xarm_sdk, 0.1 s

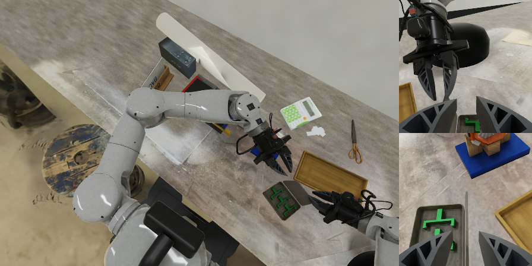R 404 -342 118, 11 72 -69, 91 -36 -22, 25. L 394 -191 218, -29 -90 -33, -94 32 -6, 27. Camera 119 -26 954, 28 20 -94, 57 -82 0
right.set_servo_cartesian([403.6, -342.4, 118.0, -162.1, -43.8, 56.0])
right.set_gripper_position(237)
left.set_servo_cartesian([394.0, -191.1, 218.1, -170.2, -70.3, -118.1])
left.set_gripper_position(260)

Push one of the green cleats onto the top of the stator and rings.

right.set_servo_cartesian([403.6, -342.5, 118.0, -162.1, -43.8, 55.9])
right.set_gripper_position(244)
left.set_servo_cartesian([391.7, -194.3, 203.3, -171.5, -68.2, -116.9])
left.set_gripper_position(251)
